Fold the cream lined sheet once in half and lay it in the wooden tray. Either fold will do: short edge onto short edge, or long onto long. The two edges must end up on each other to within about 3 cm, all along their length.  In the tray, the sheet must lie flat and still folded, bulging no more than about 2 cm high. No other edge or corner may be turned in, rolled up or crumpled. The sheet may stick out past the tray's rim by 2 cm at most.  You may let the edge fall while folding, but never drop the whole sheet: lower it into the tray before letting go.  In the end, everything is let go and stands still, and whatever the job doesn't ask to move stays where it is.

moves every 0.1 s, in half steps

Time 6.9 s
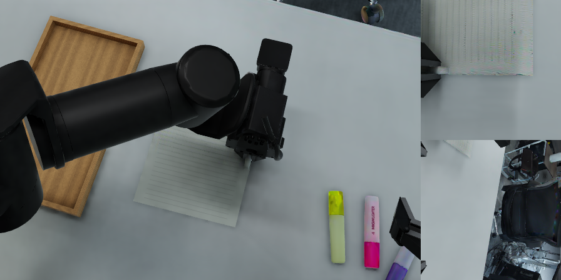C572 R574659283501559581600501498107e568652167 L519709309500600500597500476009e448625279

L500500500500500500492
L500500500500500500492
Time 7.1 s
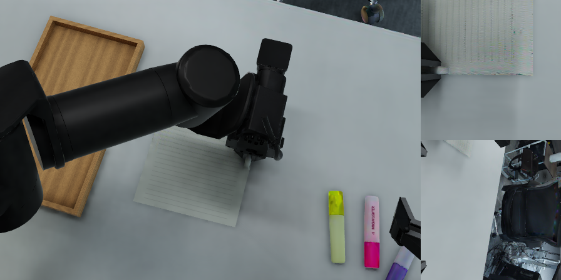C572 R574659283501559581600501498107e568652167 L519709309500600500597500476009e448625279

L489464500
L477428502500502500492
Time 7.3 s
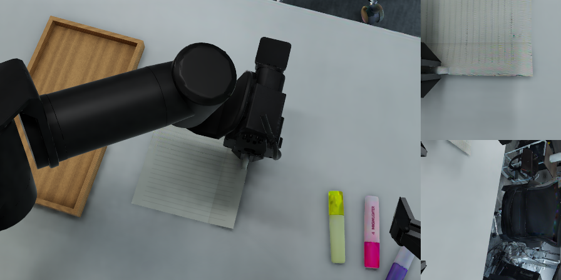C572 R574659283501559581600501498107e568652167 L517704308499600499597501476009e445624280

L460422513
L445432519502504499492
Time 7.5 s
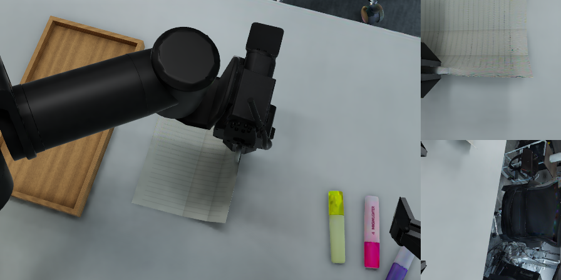C572 R574659283501559581600501498107e568652167 L512697310499600500597500475009e439621281

L437454520e438460511
L437466520e443458509
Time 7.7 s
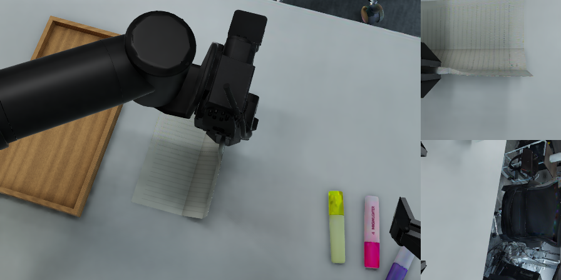C572 R574659283501559581600501498107e568652167 L506692312500600500597500474009e433618282

L446478516
L446488516
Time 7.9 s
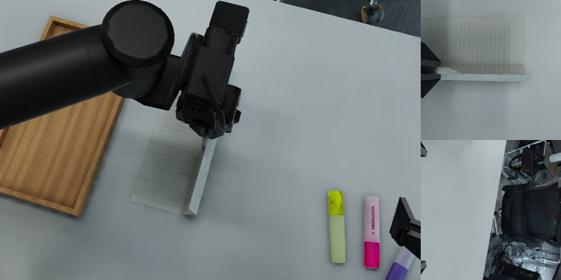C572 R574659283501559581600501498107e568652167 L501691313499600500597501474009e429615282

L440494516
L443496518
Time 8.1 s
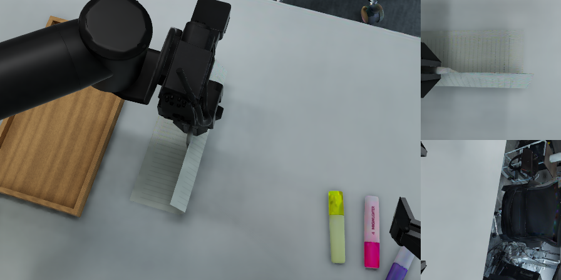C572 R574659283501559581600501498107e568652167 L495690315499600500597501474009e425614281

L444494517
L438494517e459474494
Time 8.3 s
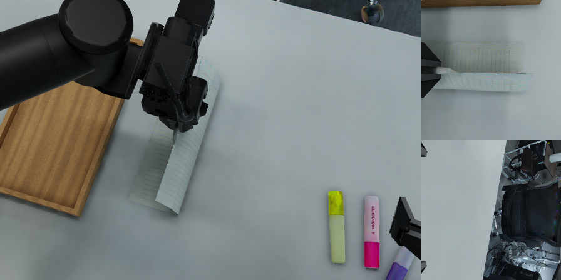C572 R574659283501559581600501498107e568652167 L488690316500600500597500474009e421612280

L443496518e466474496
L443506518
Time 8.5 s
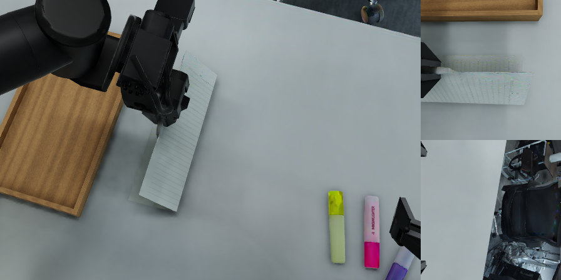C572 R574659283501559581600501498107e568652167 L482690318500600500596500474009e417610280

L438516517
L443518518
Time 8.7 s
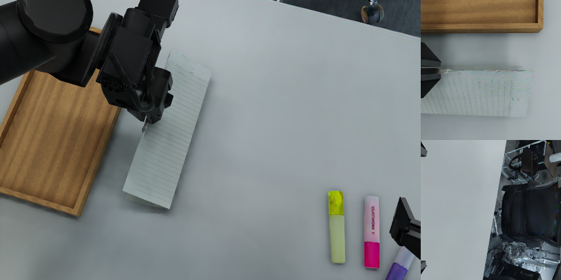C572 R574659283501559581600501498107e568652167 L476691320500600500596500474009e415609279

L456530513
L462542508
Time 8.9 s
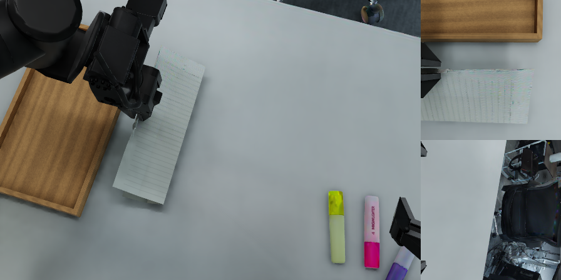C572 R574659283501559581600501498107e568652167 L472694322500600501596500474009e414609278

L463542503
L485538499
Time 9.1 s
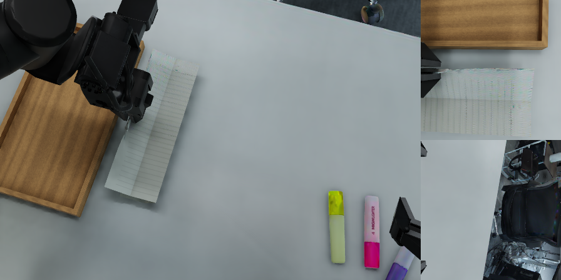C572 R574659283501559581600501498107e568652167 L469698322500600501596500474009e414610278

L500534496
L508530493
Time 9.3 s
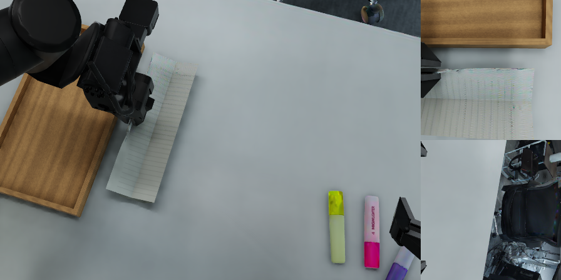C572 R574659283501559581600501498107e568652167 L469701322500600501596501474009e415611278

L505524496
L505520496
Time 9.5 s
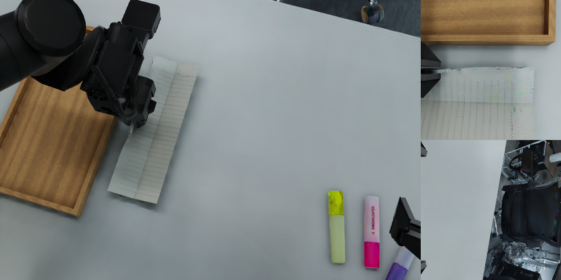C572 R574659283501559581600501498107e568652167 L470703322500600501596501474009e416612278

L503518497
L503516497
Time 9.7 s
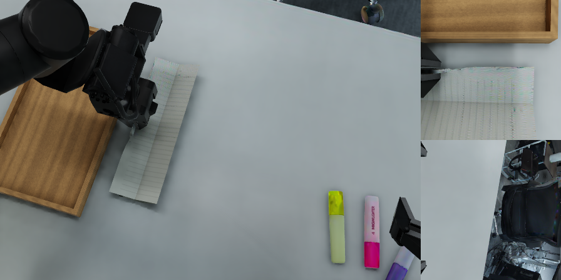C572 R574659283501559581600501498107e568652167 L470705322500600500596501474009e416613278

L503516497
L503516497
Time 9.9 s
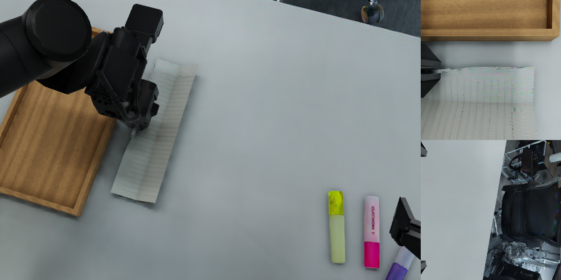C572 R574659283501559581600501498107e568652167 L470706322500600500596501474009e417613278

L503514497
L501508497e502512495
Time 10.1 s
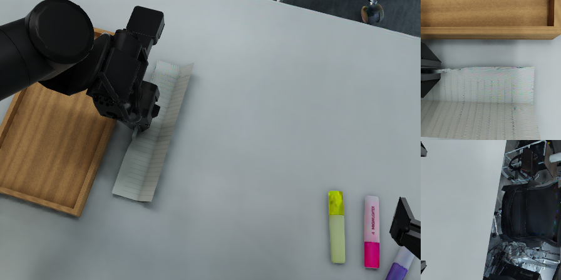C572 R574659283501559581600501498107e568652167 L471707322499600500596501474009e418614278

L501504497e500510496
hold
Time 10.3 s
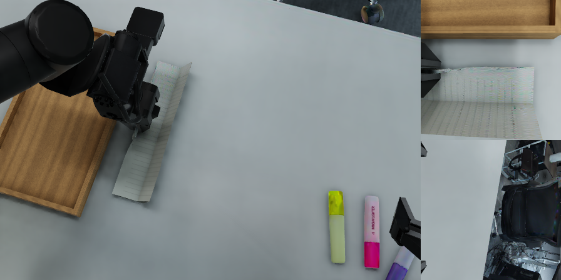C572 R574659283501559581600501498107e568652167 L471707322500600500597501474009e418615278

hold
hold
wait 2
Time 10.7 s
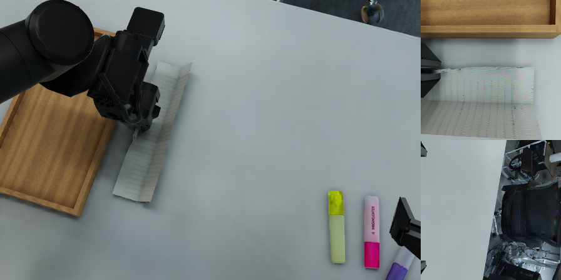C572 R574659283501559581600501498107e568652167 L471707322500600500597500474009e418615278

hold
hold
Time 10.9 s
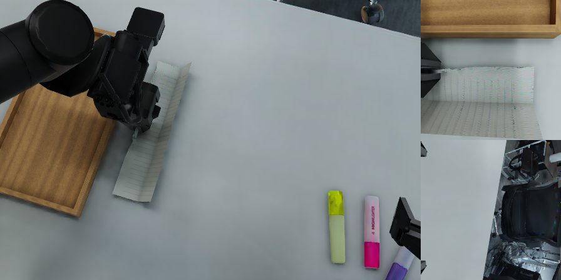C572 R574659283501559581600501498107e568652167 L471708322500600500597501474009e418615278

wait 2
L507500497
L513500495
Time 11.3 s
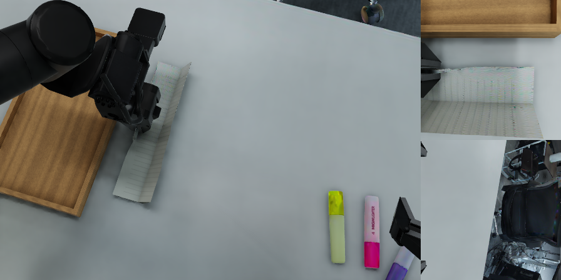C572 R574659283501559581600501498107e568652167 L471708321499600500597501474009e418615278

L516500496
L510500498
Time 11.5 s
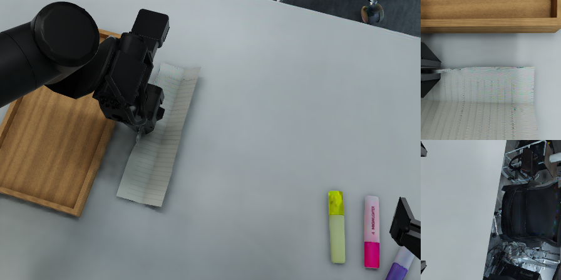C572 R574659283501559581600501498107e568652167 L473708321499600500596501474009e419615278

L510500498
L514500497
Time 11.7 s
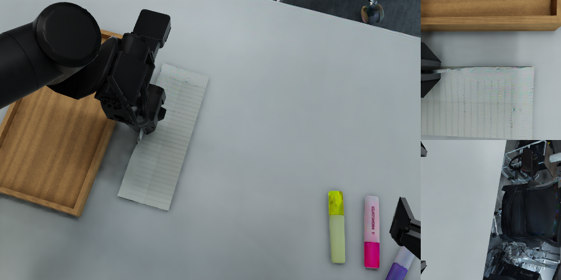C572 R574659283501559581600501498107e568652167 L473708321499600500597501474009e419616278

L516498496
L514498497
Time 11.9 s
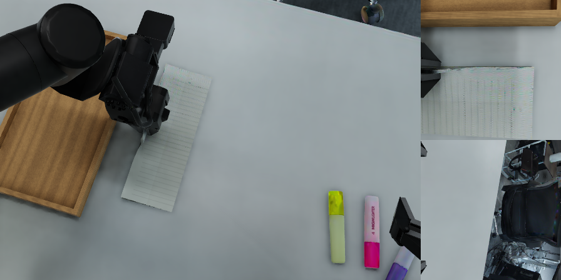C572 R574659283501559581600501498107e568652167 L475708320499600500597501474009e420616278

L508500499
L506500498
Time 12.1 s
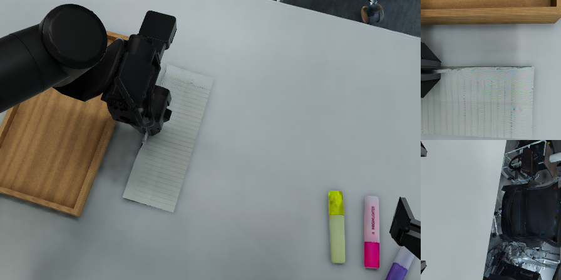C572 R574659283501559581600501498107e568652167 L475708320499600500596501474009e420616278

hold
hold
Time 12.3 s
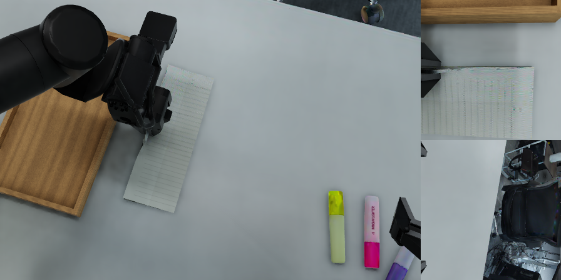C572 R574659283501559581600501498107e568652167 L475708320499600500596501474009e420616278

hold
hold
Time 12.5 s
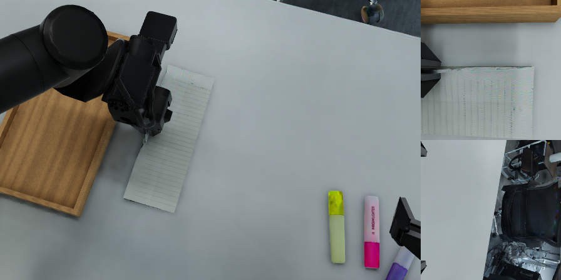C572 R574659283501559581600501498107e568652167 L475708320499600500596501474009e420616278

hold
hold
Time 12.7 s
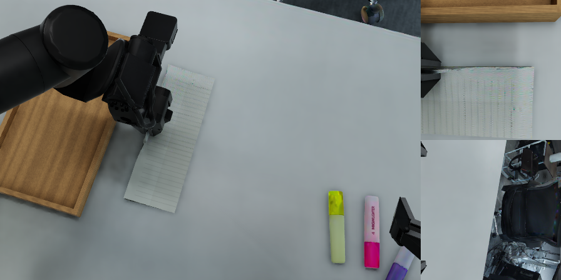C572 R574659283501559581600501498107e568652167 L476708320499600500596501474009e420616278

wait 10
L500502500500502500516
L500504500500502500516
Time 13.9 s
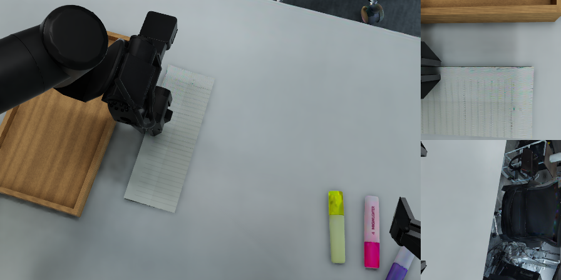C572 R574659283501559581600501498107e568652167 L476708320500600500596501473016e420616278

L500508500499500498512
L500510500
